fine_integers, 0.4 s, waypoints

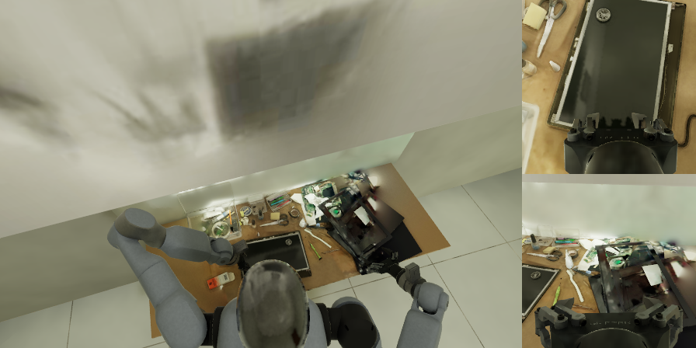R 310 -454 197, 76 32 -57, 39 -92 0, 102. L 328 89 62, 15 -32 -94, -93 -37 -3, 53. Camera -92 13 1389, 57 0 -82, -3 -100 -2
30984,-45442,19709,-25764,-5187,-13536,10180,32774,8907,6180,24160,-16495,4630,5282

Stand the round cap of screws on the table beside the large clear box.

30984,-45442,19709,-25764,-5187,-13536,10180,40771,-5616,5149,23768,-16535,4655,5404
